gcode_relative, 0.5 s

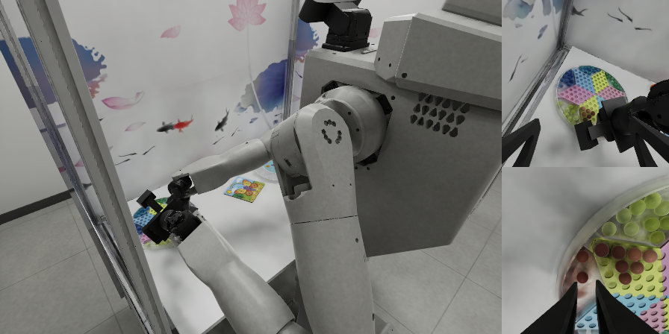R 471 304 43, 8 7 -99, 82 57 11, 18. L 386 403 230, 89 4 -46, 21 -92 34, 89. Camera -262 582 830, 63 -54 -56, -65 -76 0

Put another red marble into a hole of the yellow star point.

T1 G91 G1 X4.3 Y-1.3 Z1.9 A0.0 B-0.2 C0.0 S19.0
T2 G91 G1 X0.0 Y0.0 Z0.0 A0.0 B0.0 C0.0 S89.8
